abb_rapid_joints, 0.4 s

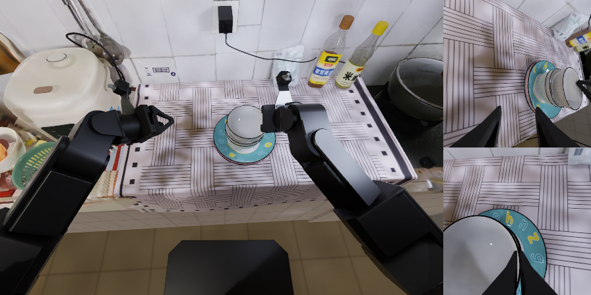R joints -17 16 35 -104 -24 -31 66, 566 -100 128, 61 22 -76, 17 -97 -15, 3. L joints 8 -32 -20 113 69 31 -52, 525 175 159, 56 -53 -63, -5 -79 61, 38. Torso joints 20. Base. Camera 219 27 572, 49 0 -87, 0 -100 -1
T_ROB_R: MoveAbsJ [-17.4,16.4,35.3,-103.8,-23.8,-30.9,65.7], vmax, fine, tool0;
T_ROB_R: g_MoveTo 2.9;
T_ROB_L: MoveAbsJ [8.4,-32.4,-19.7,113.4,69.4,30.7,-51.7], vmax, fine, tool0;
T_ROB_L: g_MoveTo 38.5;
Set_torso [20.0];
Set_base [0.0,0.0,0.0];

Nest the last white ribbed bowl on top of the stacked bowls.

T_ROB_R: MoveAbsJ [-17.1,16.2,35.4,-103.1,-24.0,-30.7,65.1], vmax, fine, tool0;
T_ROB_R: g_MoveTo 0.0;
T_ROB_L: g_MoveTo 39.9;
